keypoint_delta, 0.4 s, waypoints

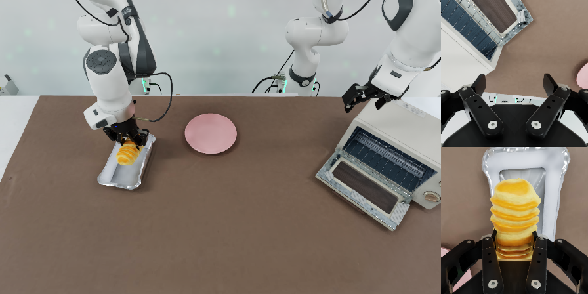R -265 762 550, 0 100 -1, -98 0 18, 49. L 413 554 549, 1 98 19, -99 3 -13, 87. Camera 872, 3 81 59, 100 -4 0

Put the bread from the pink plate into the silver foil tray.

R483488493498499507506500500
